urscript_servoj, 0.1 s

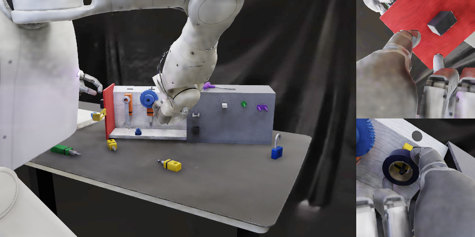R joints 105 -49 -52 97 77 -2 4, 506 -153 128, 72 69 9, 10 -24 96, 44, tips -47 -73 199, -45 -126 198, -23 -77 97, -3 -80 91, 15 -86 82. L joints 68 -63 -14 114 -61 -37 -11, 426 92 150, 23 -80 -55, 94 33 -9, 37, tips -44 76 198, -43 120 198, -20 77 100, 0 78 93, 19 82 85. Camera -416 -695 397, 84 46 -29, 48 -87 0
servoj([1.8294, -0.8634, -0.9064, 1.6957, 1.3405, -0.0293, 0.0627]) # right
rq_move(135) # right
set_thumb([-0.047, -0.073, 0.199]) # right
set_index([-0.045, -0.126, 0.198]) # right
set_middle([-0.023, -0.077, 0.097]) # right
set_ring([-0.003, -0.080, 0.091]) # right
set_little([0.015, -0.086, 0.082]) # right
servoj([1.1896, -1.0987, -0.2379, 1.9826, -1.0569, -0.6464, -0.1845]) # left
rq_move(159) # left
set_thumb([-0.044, 0.076, 0.198]) # left
set_index([-0.043, 0.120, 0.198]) # left
set_middle([-0.020, 0.077, 0.100]) # left
set_ring([0.000, 0.078, 0.093]) # left
set_little([0.019, 0.082, 0.085]) # left

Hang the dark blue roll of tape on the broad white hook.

servoj([1.8402, -0.8720, -0.9093, 1.7074, 1.3379, -0.0349, 0.0633]) # right
rq_move(255) # right
rq_move(150) # left
set_thumb([-0.044, 0.077, 0.198]) # left
set_index([-0.042, 0.119, 0.198]) # left
